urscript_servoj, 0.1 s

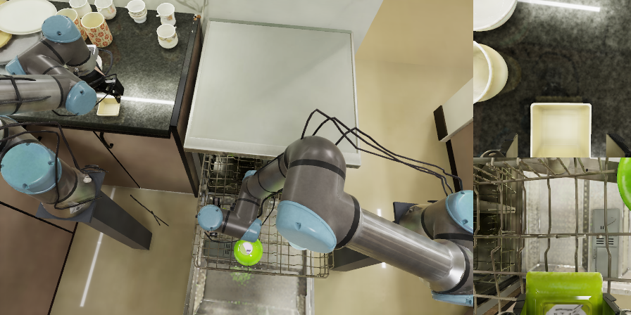R joints 169 -22 93 -164 -104 -13, 49 104 -285, 24 0 -97, -97 -3 -24, 70. L joints 59 -103 147 -134 -90 -218, 314 495 56, 0 -1 -100, 12 -99 1, 88. Camera -240 19 940, 41 2 -91, 10 -99 2
servoj([2.9550, -0.3834, 1.6262, -2.8649, -1.8165, -0.2204]) # right
rq_move(50) # right
servoj([1.0283, -1.7968, 2.5658, -2.3401, -1.5727, -3.8057]) # left
rq_move(0) # left

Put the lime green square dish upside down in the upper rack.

servoj([2.9544, -0.3492, 1.6034, -2.8773, -1.8155, -0.2210]) # right
rq_move(166) # right
servoj([1.0256, -1.6998, 2.6078, -2.4794, -1.5732, -3.8082]) # left
rq_move(1) # left
